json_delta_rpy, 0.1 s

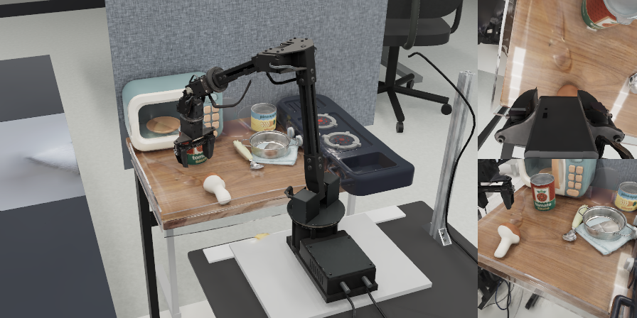R 279 154 87, 6 -1 -100, 32 -95 3, 52. Camera -828 419 729, 82 -27 -50, -31 -95 -1

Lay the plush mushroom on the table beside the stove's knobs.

{"arm": {"position": {"x": -13.7, "y": -8.6, "z": -3.3}, "rotation": {"roll": 0.4, "pitch": 0.2, "yaw": -2.4}}}
